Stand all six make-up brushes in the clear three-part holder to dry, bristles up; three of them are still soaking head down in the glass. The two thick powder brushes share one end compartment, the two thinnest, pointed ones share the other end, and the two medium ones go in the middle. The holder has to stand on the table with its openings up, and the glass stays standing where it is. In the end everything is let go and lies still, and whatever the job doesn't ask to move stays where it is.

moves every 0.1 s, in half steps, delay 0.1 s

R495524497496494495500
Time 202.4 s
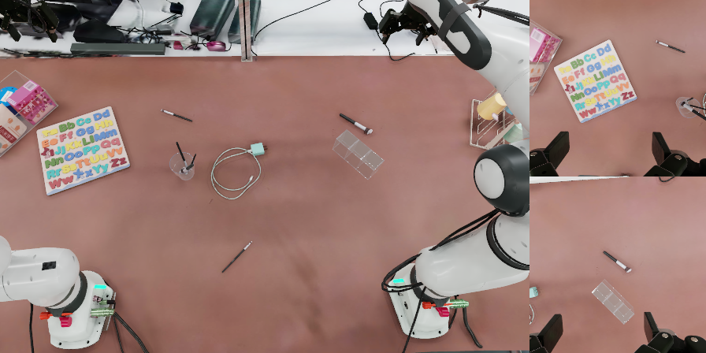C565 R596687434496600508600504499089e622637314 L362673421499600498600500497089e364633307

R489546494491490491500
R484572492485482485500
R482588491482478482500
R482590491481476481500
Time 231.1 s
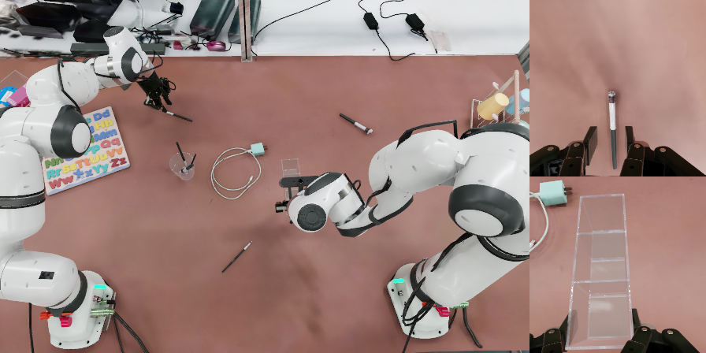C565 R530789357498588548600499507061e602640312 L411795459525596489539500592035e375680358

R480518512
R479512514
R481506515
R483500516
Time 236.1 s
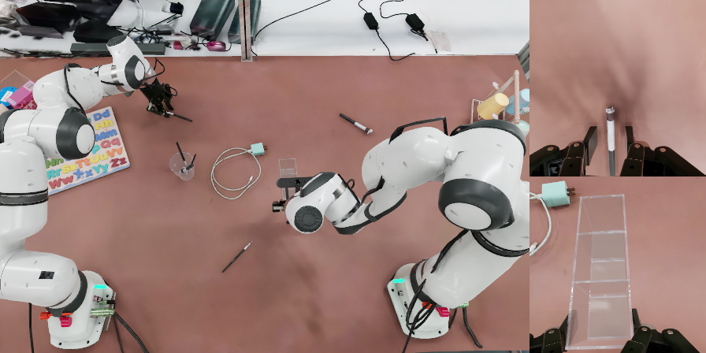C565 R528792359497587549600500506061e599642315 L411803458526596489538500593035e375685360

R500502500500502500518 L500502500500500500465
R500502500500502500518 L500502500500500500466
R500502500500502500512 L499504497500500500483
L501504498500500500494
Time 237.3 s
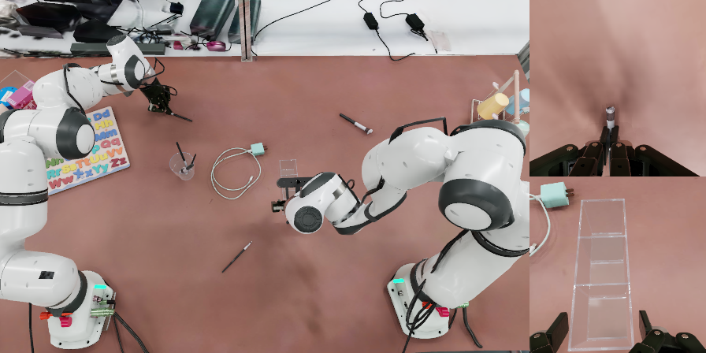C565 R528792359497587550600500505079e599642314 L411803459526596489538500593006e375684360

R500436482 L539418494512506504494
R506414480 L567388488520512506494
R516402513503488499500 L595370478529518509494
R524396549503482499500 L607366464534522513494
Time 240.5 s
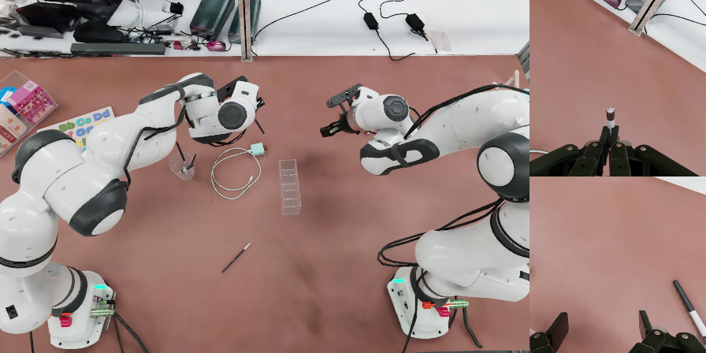C565 R564768422470585543583501556079e628641324 L494756427508577563587464533006e415655313

R531522557505480512500 L516446465524498515494
R535526554506478510500 L518446466526500516494
R544530557508476511500 L526442464532500517494
R533524549506480510500 L517448477526498511494
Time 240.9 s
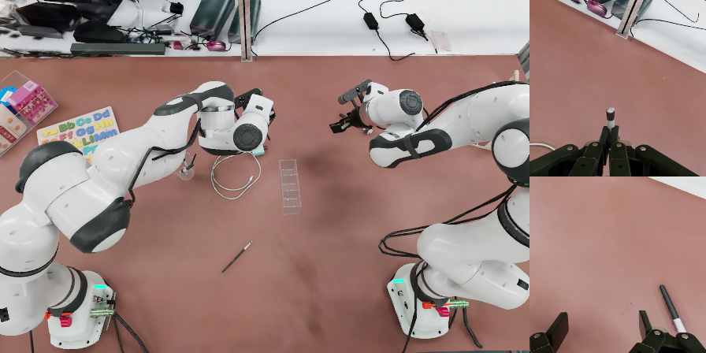C565 R572771428466584543580502561079e637645330 L500753420506572569591468526006e418654307

R538530545506482510500 L522448475527498512494
R542534540507480508500 L526448476530498516494
R553540541509478509500 L534444470534500518494
R539532534507482508500 L525448482530498511494
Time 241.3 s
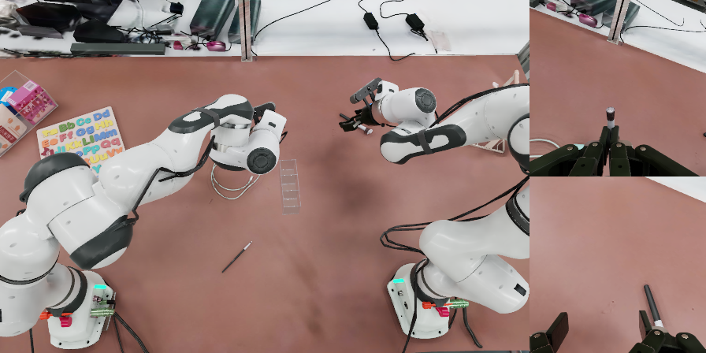C565 R582775433461582542574501567079e651652335 L507752410502565576595475518006e421655300

R541536533506484510500 L530448477530498511494
R545540530507482508500 L529446475534498513494
R556546532509480509500 L536444467536498517494
R540534528507484508500 L526446480531498510494
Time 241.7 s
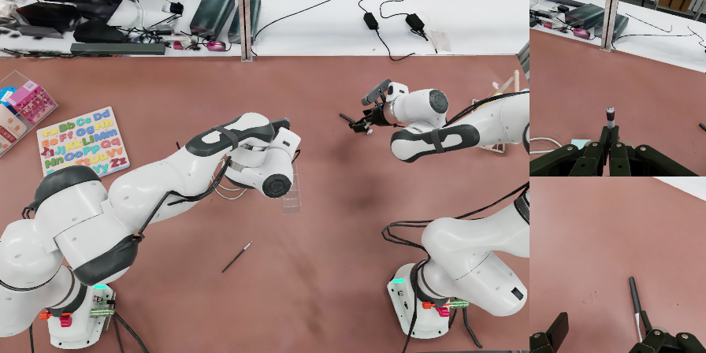C565 R592781435458581540570501571079e662659336 L513751402499557582598483513006e425657294

R540538528509484509500 L528448472533498511494
R538540527509484509500 L527450467535498511494
R545546526509484509500 L530448457537500515494
R533538524507486508500 L525448470532498508494
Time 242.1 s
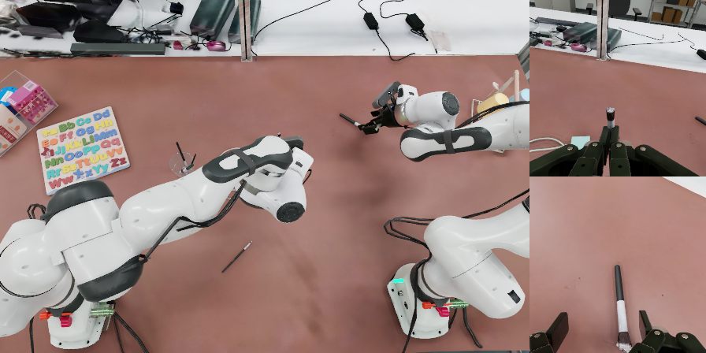C565 R600786438455580540566501575079e673667336 L519751393497548587599491509006e428661288

R517536520507490508500 L529450463532498508494
R501538516507492508500 L528450460533498511494
R493542512506492505500 L531452451536500512494
R492536511505492503500 L527452462531500510494
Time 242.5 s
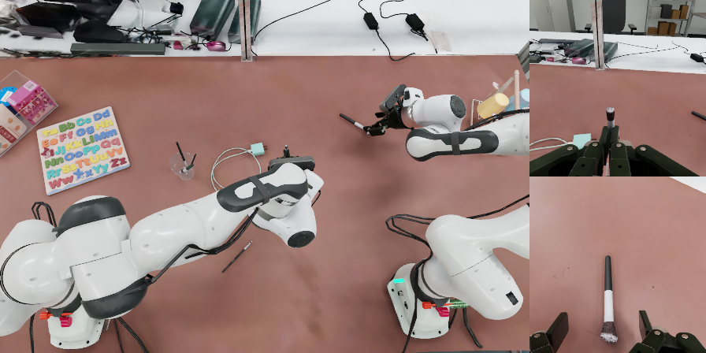C565 R604790439451578539564502576079e679673336 L523752383495539592600499506006e432665282

R492528511505494503500 L527458462531500510494
R491520513506494501500 L525458470529498509494
R489518512506494501500 L525458475528498508494
R490516511506494501500 L525458479526500507494
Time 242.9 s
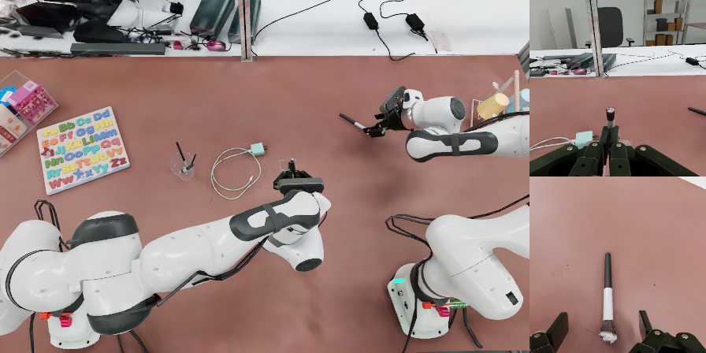C565 R604792439451578539564502577079e680676337 L526755374493531595600505505006e435671276

R490518511506494501500 L522454484524500506494
R490516511504496502500 L515448497520500504494
R491512509 L510450507518498500494
R495504506 L507452513514498499494
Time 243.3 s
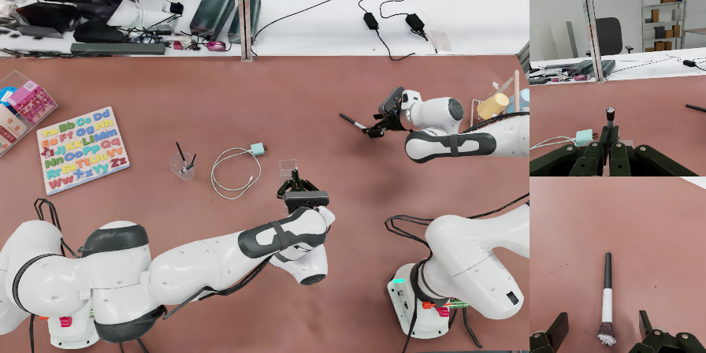C565 R603794440450577539562501578079e680677338 L529757370493526596599509505006e437675274

L505454516514498499494
R503496499 L505458516513498498494
R504496497 L506460514514498496494
R505496496 L506460514514498496494
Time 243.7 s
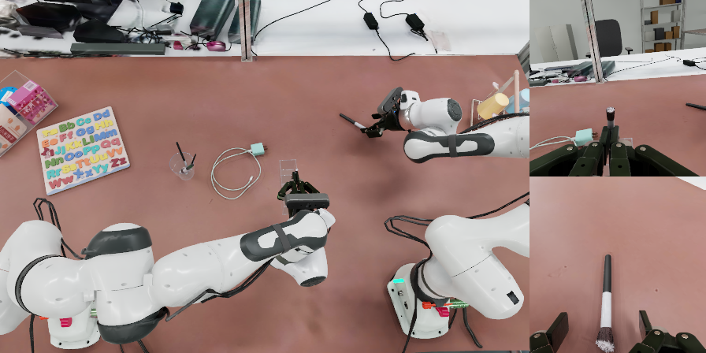C565 R603794441449577539562501578079e681679339 L529759370493525596599510504006e438677274

R505496496 L506458514514498496494
R505496496 L506452514512496495494
R505496496 L505448516513496493494
R505496496 L505444516513496493494
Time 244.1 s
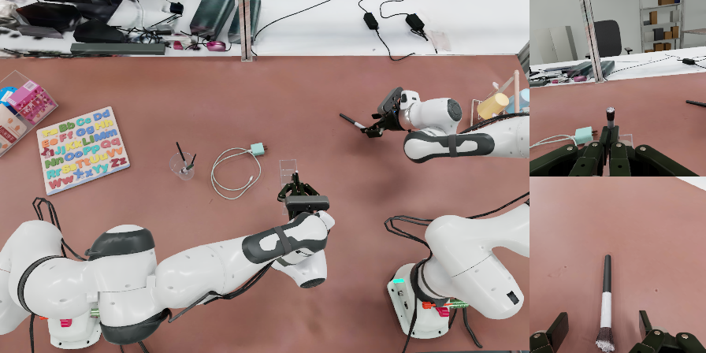C565 R603794441449576539562501578079e681679339 L529761369493525597599511504006e438678273

R505496496 L502444517511496492494
R505496496 L502444517511496492494
R505496496 L502444517511496492494
R502496496 L503450515510498494494
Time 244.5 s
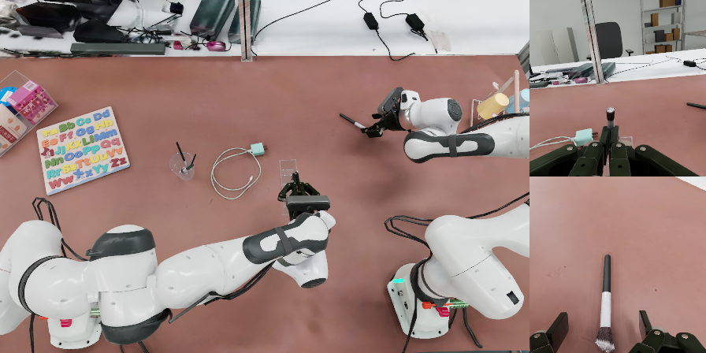C565 R603794441449576540562501578079e681679339 L529759370492522597599511506006e438678274

R500496496 L502464510505500494494
R500498496 L497478505
R501500494 L494488499
R499500493 L492496498
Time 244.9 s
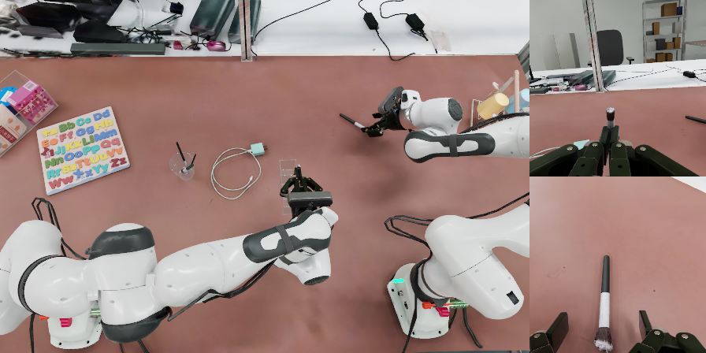C565 R603794441449576540562500578079e681679338 L531754372493520598600508506006e438678274

R499502493 L490502497
R500502496 L491504495
L494504495
L498502495
